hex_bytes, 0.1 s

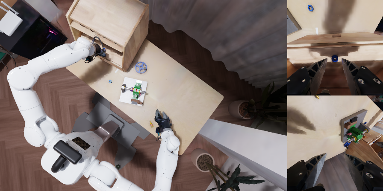R 120 1115 -59, -14 68 72, -79 -52 34, 52. L -297 1079 376, 17 94 29, -86 0 51, 40. Camera 1280, 0 100 5, 100 0 0

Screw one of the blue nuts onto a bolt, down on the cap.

8008008008008008006908017FB8258008008008A2
